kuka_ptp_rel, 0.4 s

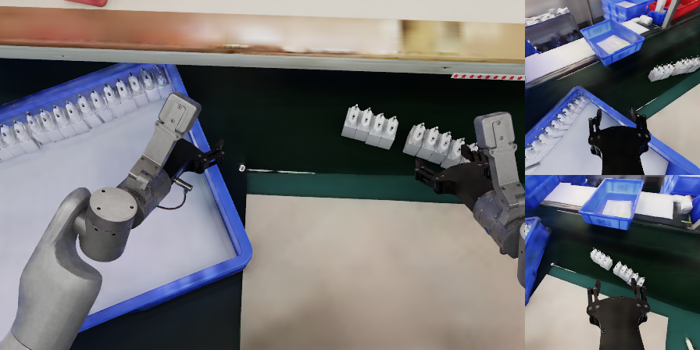R joints -5 39 1 -116 39 55 5, 474 -257 142, 72 28 -63, 34 -94 -2, 71. L joints -10 30 21 -115 -31 56 3, 497 135 152, 74 -33 -59, -45 -89 -7, 71. Camera 120 17 1102, 32 1 -95, 3 -100 0

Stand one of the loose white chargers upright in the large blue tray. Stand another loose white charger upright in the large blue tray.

R: PTP_REL {A1 4.35, A2 9.78, A3 -3.69, A4 8.11, A5 -0.36, A6 -5.72, A7 13.35}
L: PTP_REL {A1 -11.78, A2 0.53, A3 12.04, A4 9.10, A5 3.34, A6 -2.93, A7 -8.57}
